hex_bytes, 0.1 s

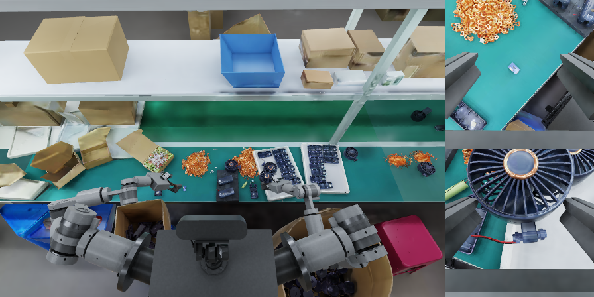R 261 1348 634, -23 81 54, 94 4 34, 73. L -272 1252 594, 42 82 39, 68 0 -73, 73. Camera 1439, -1 84 54, 100 1 0

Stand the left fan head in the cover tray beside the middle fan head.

7C18BB7D17AF7E7826167800800800800800800000
